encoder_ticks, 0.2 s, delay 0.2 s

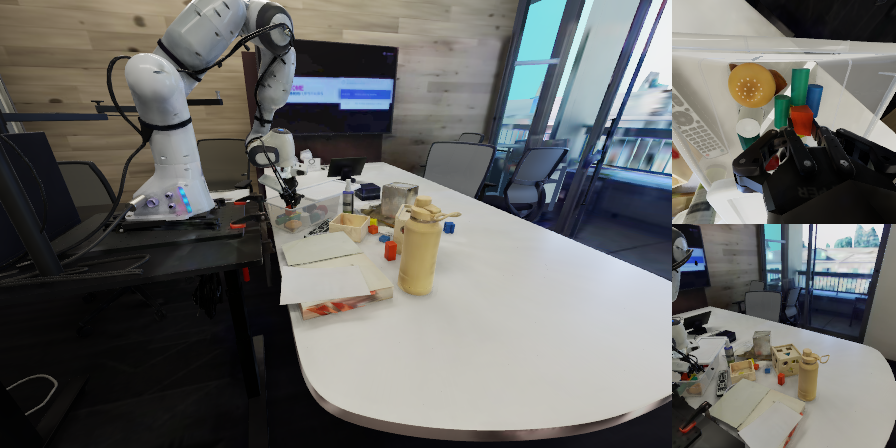R joints 8 46 27 -146 24 201 -32, 340 267 68, 7 24 -97, -54 83 17, 31. Camera 199 -831 448, 28 88 -39, 95 -31 0
2134,2575,2354,386,2326,4336,1685,31

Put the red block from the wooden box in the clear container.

2130,2572,2359,385,2327,4334,1686,0
